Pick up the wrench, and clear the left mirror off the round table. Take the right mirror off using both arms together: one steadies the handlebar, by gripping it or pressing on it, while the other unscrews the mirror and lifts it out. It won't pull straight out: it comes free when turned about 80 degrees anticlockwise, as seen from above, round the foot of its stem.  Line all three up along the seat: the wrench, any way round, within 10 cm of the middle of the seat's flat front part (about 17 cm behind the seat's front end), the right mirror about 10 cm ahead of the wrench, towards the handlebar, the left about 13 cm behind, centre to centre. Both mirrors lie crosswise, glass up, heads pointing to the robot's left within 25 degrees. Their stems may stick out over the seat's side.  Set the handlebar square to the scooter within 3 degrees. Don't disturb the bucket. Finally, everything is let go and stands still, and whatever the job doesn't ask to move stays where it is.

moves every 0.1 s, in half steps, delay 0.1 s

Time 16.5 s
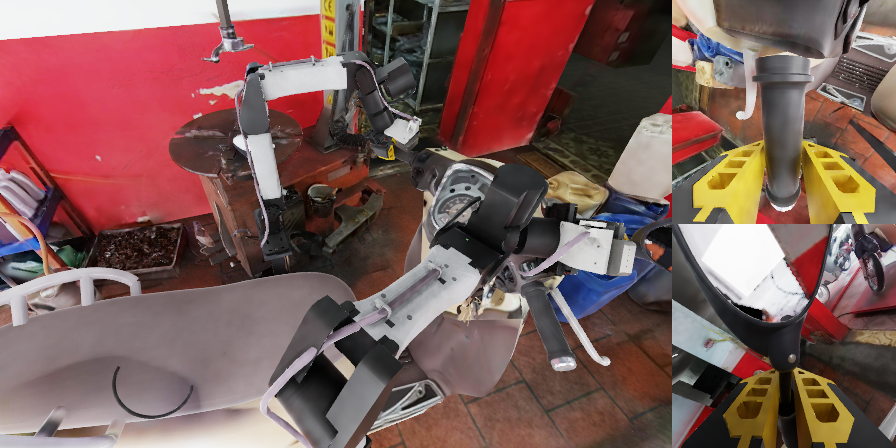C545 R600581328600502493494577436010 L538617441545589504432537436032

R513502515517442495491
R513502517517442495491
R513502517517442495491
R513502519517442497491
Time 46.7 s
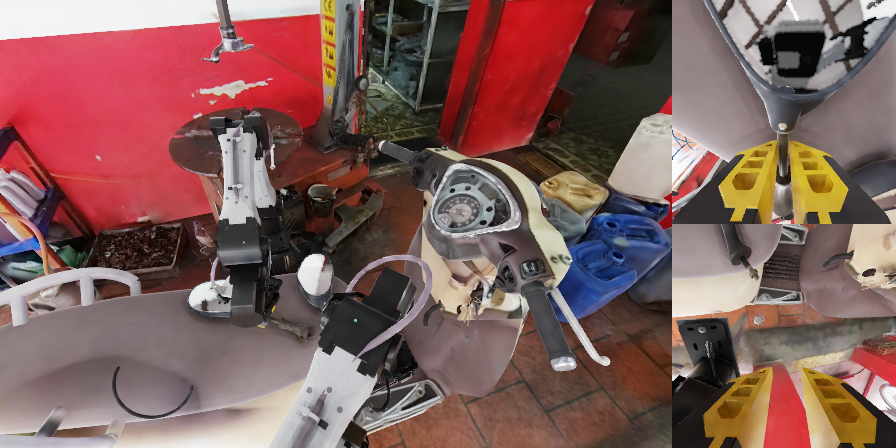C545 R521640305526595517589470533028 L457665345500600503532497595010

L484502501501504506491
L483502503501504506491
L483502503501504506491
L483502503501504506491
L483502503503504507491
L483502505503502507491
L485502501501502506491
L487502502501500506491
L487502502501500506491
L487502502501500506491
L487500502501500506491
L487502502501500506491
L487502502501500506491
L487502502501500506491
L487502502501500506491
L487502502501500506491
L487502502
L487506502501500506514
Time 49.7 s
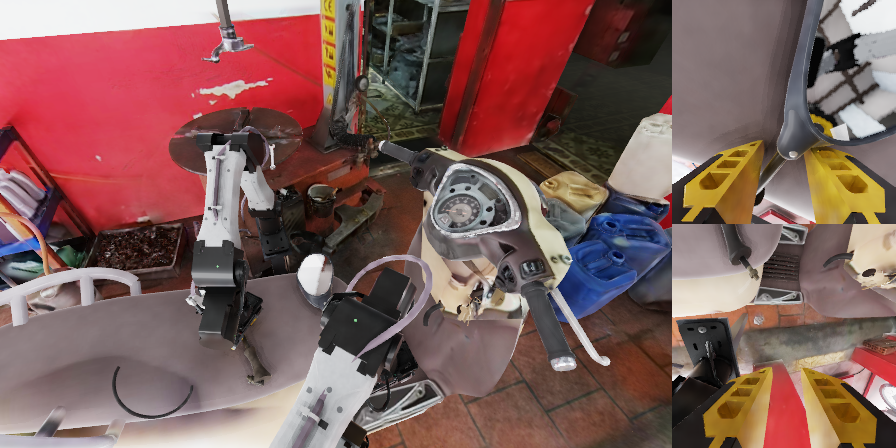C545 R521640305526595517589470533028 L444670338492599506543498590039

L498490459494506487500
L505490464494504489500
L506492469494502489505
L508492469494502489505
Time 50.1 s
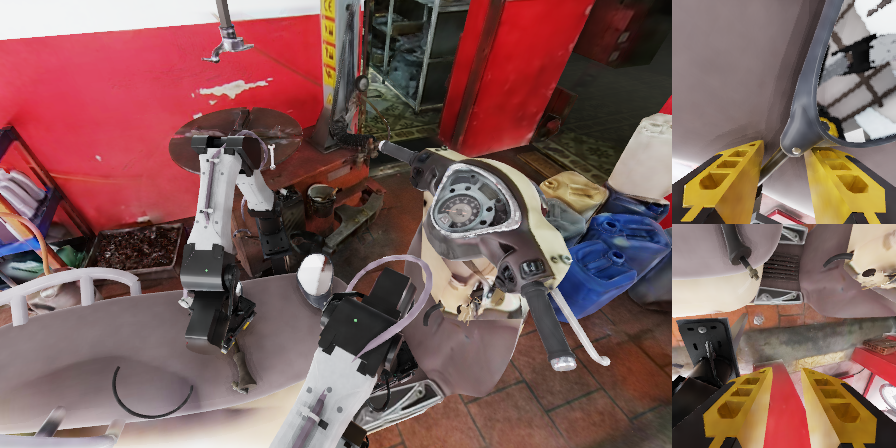C545 R521640305526595517589470533028 L441669336492600506547498588041

L506492469494504489500
L504492470494504489500
L504494470494504489500
L503494472494504489500
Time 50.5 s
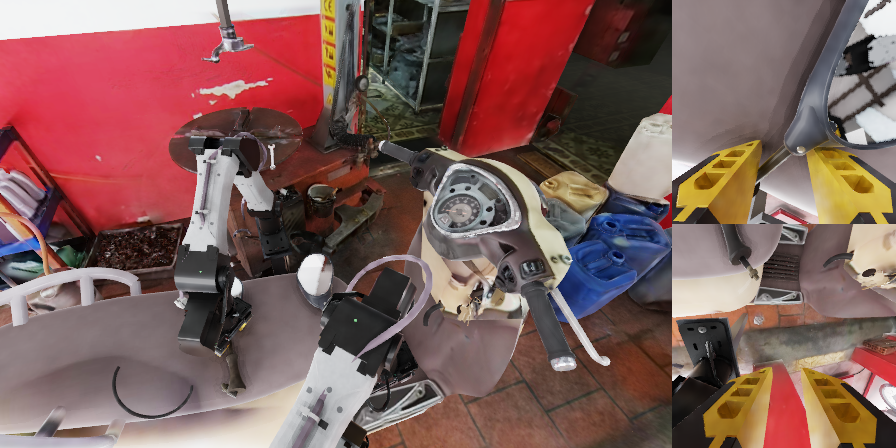C545 R521640305526595517589470533028 L439669335493600506549498587043

L507496473494502489500
L511496476494500489500
L515496476496498489500
L515496476496498489500
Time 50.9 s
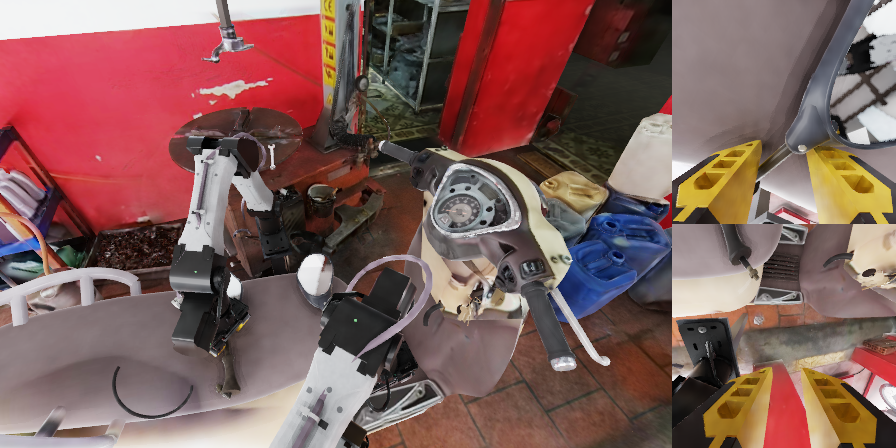C545 R521640305526595517589470533028 L438669334493600506550498587043

L515496476496498489500
L515498476494498491500
L515498476494498491500
L514498478496498489500
L516498481496498489500
L516498479496498489500
L514498478496498489500
L514498478496498489500
L515498476496498491500
L515488476494498491500
L515480476494498491500
L515454476494498491500
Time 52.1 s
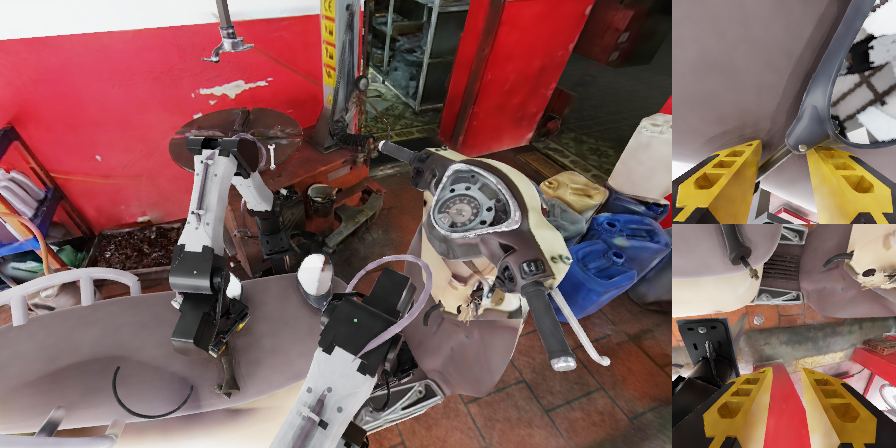C545 R521640305526595517589470533028 L438669334493600506550498587043

L515430474494498491500
L520392471480496490500
L524366470465496489500
L550360505463474491500
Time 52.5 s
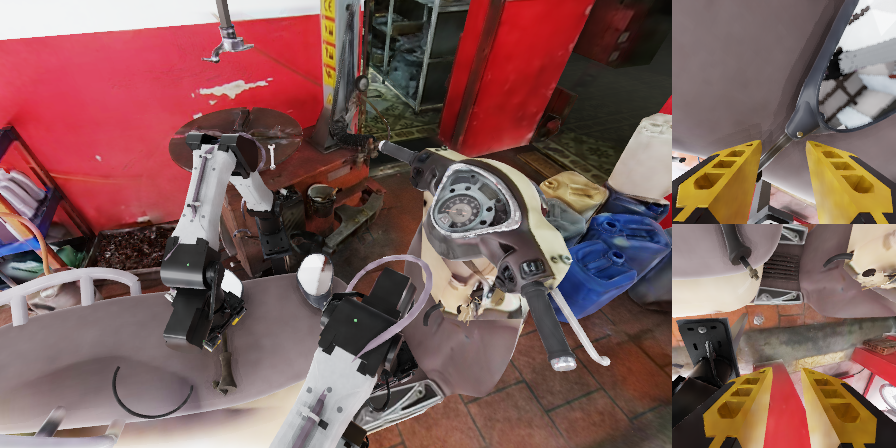C545 R521640305526595517589470533028 L436662336492599509551496586043

L571362532463452493500
L600396574476426495500
L623434603491406496500
L627460612496398497500
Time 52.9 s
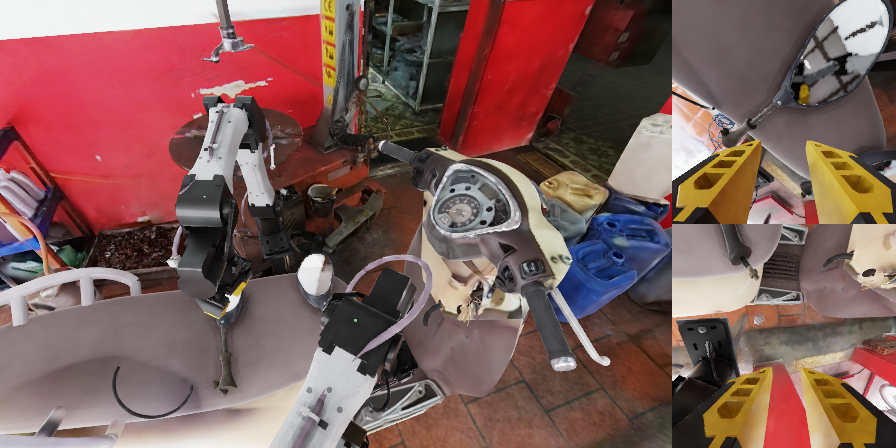C545 R521640305526595517589470533028 L446643347490599493525509596043

L621466611496394497500
L613470611495394495500
L607474610495394495500
L599482611495396493500
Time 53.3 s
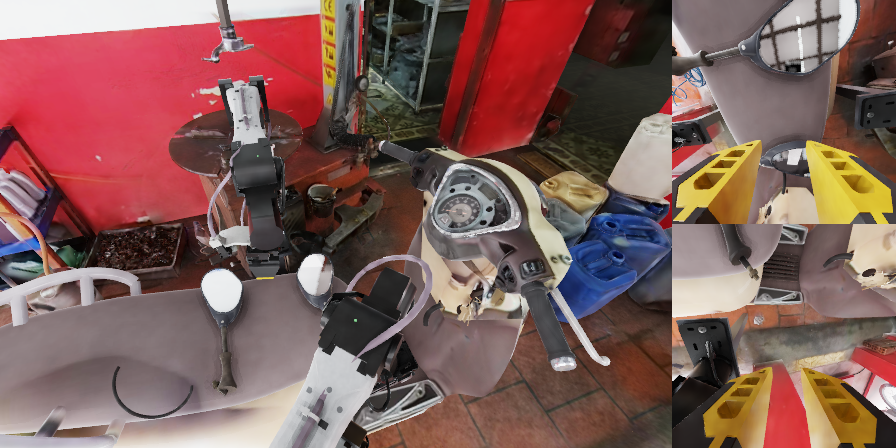C545 R521640305526595517589470533028 L462641366490599488471509595043

L593486607498398491500
L585490610500398492500
L581492611500398492500
L572494612500396490500
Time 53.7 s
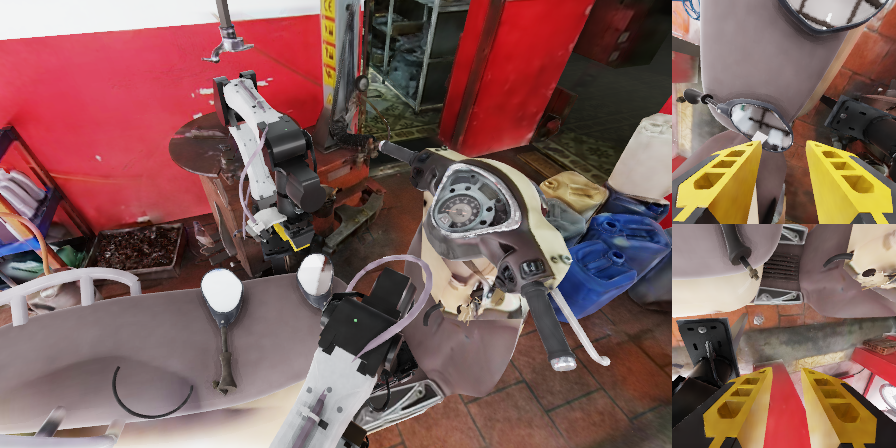C545 R521640305526595517589470533028 L474641383496598483426509567043

L564496612500398490500
L554498612502400490500
L548498613504402491500
L542498612506400491500
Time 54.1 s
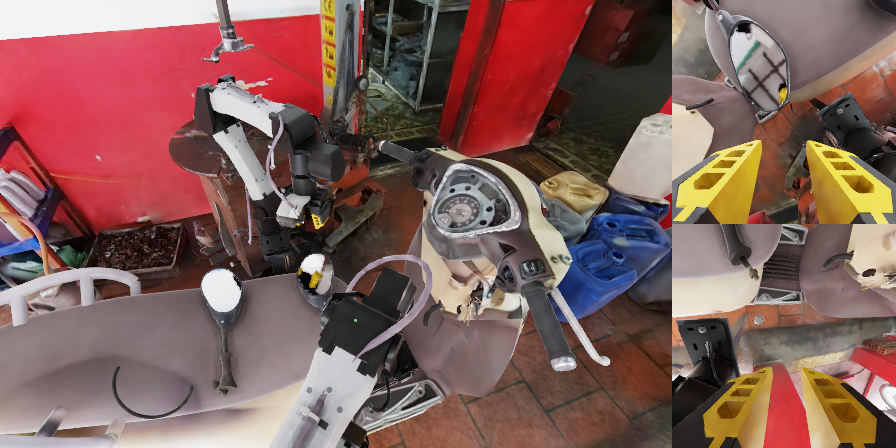C545 R521640305526595517589470533028 L481642400505598481402509520043

L537498615508400491500
L528498617509400494500
L522498620509398494500
L513498623511398494500
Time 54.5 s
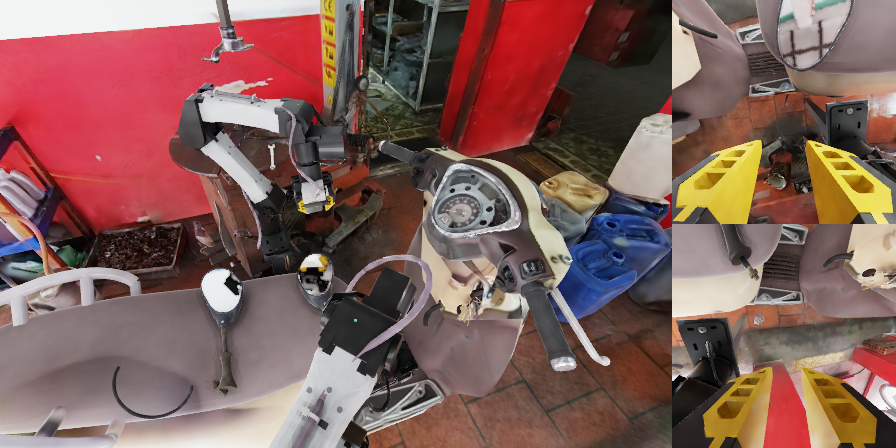C545 R521640305526595517589470533028 L485644416514598484406508467043

L509498624511398496500
L505496625513400496500
L498494626515402497500
L488496628515402499500
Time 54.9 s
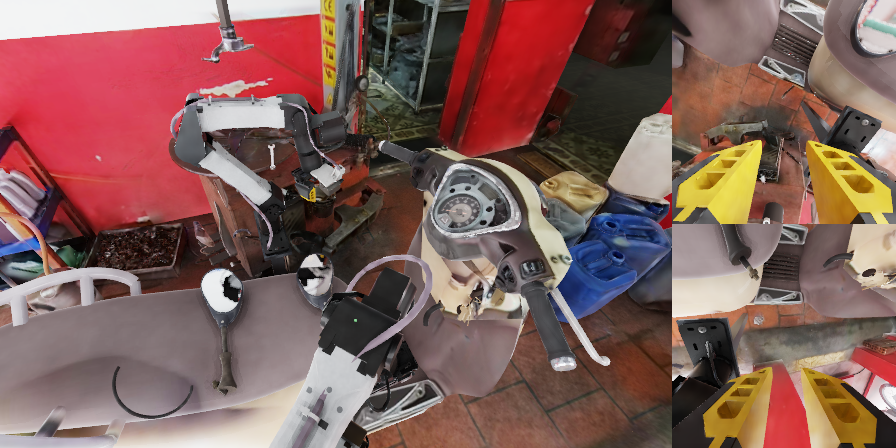C545 R521640305526595517589470533028 L486644432521598492436507424043

L479496632514400501500
L466496636513398505500
L457498638511398506500
L447494640513398507500
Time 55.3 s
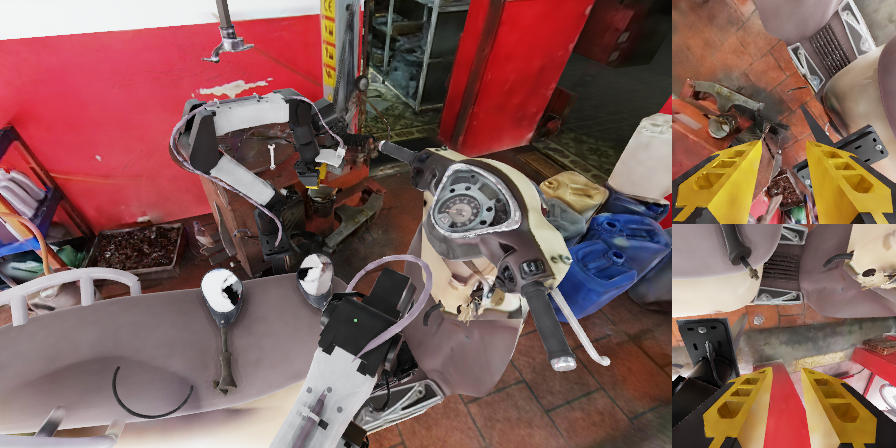C545 R521640305526595517589470533028 L483646450523597501483505402043

L440492641513398507500
L430488641513398507500
L424482644515398507500
L413480646515398507500
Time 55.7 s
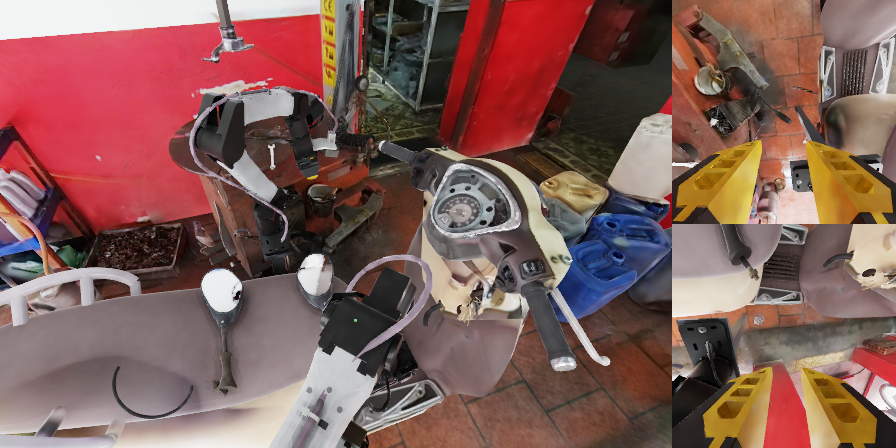C545 R521640305526595517589470533028 L475650468519598507534500406043

L405482647513396509500
L393488646513394509500
L383490645513394509500
L376494639513396509500
